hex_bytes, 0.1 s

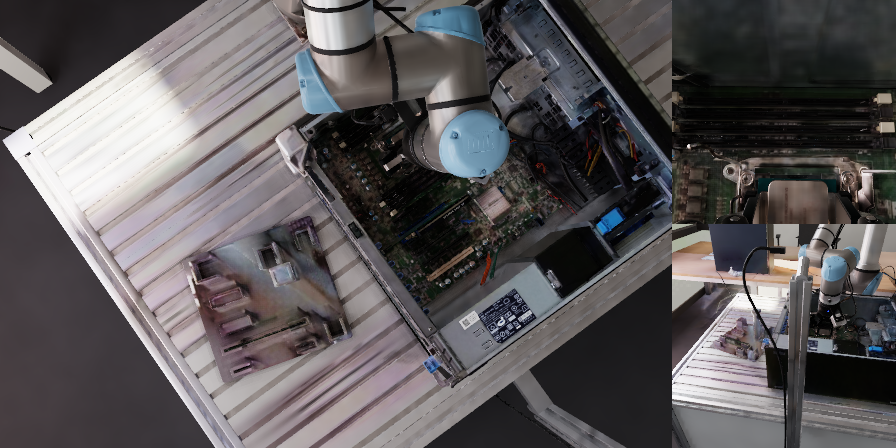R 115 1050 208, -14 97 20, 81 0 58, 51. Camera 1092, 0 100 7, 100 0 0

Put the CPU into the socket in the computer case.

8008008008008008003EF
